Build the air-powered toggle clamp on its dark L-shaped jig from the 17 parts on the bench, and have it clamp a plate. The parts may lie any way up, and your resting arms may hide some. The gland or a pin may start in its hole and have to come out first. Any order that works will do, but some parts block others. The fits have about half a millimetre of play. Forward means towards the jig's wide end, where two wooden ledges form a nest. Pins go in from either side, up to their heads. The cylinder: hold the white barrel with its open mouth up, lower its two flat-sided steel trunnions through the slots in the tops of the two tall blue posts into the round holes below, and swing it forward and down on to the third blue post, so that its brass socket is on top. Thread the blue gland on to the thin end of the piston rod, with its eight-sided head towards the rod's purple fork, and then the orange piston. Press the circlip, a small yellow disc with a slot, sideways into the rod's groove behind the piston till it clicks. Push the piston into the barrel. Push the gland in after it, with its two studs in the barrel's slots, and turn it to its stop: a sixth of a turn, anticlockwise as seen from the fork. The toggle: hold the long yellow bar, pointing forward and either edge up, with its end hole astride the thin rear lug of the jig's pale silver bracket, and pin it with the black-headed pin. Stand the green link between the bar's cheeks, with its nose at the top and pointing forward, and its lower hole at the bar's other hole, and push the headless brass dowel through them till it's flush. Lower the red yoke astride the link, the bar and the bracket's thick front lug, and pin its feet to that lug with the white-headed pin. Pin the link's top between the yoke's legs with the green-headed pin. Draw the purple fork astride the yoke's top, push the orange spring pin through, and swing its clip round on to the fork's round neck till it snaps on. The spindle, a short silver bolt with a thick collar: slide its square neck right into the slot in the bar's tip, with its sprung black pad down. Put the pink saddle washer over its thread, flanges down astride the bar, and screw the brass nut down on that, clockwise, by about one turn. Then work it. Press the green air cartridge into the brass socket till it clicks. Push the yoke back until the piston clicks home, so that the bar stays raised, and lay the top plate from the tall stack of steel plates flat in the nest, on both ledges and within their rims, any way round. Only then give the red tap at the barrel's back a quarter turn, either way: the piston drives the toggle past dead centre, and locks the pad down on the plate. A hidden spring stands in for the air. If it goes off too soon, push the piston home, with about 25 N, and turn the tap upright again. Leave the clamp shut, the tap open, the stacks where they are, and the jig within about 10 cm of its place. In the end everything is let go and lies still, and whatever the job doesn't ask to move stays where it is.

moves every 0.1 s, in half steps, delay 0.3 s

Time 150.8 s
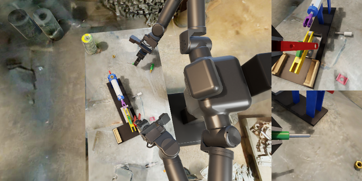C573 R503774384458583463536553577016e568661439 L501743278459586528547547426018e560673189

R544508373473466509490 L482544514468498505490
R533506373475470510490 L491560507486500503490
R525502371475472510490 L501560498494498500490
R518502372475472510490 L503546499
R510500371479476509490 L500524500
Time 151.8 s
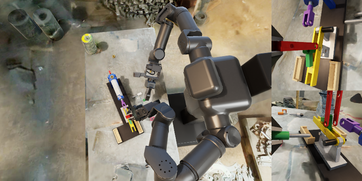C573 R520777318481549415485584552016e560707435 L491752289447585496540521411018e528664221

R471496459
R466496476
R477500493
R490498498
R495498502
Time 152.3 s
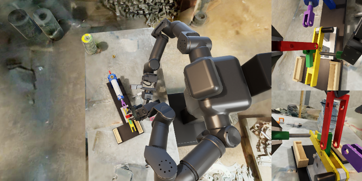C573 R516775300485543411480587545016e557724424 L491752289447584496540521411018e528664221

R496498500
R496498500
hold
hold
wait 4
L500506500
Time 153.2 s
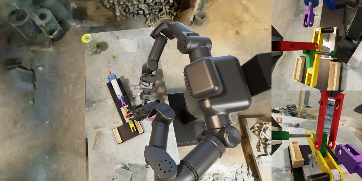C573 R513775299485543411480587546016e555725423 L491752289447584496540521411018e528664221

L500512500501500498490
L501518498
L501522498
L501514498
L501506498
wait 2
